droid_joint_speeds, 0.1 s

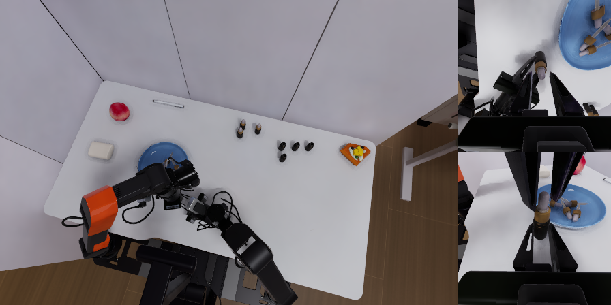R joints 55 122 -30 -81 20 -7, 222 84 61, 24 95 -20, 97 -25 0, 22. L joints -50 116 -111 82 3 -160, 224 89 114, 1 -1 -100, 93 37 0, 29. Camera 131 -117 1021, 30 7 -95, 23 -97 0

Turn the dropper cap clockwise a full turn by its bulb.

[0.00, 0.00, 0.00, 0.00, 0.00, 0.00, 1.00, -0.01, 0.02, -0.07, 0.09, 0.01, -0.03, 1.00]
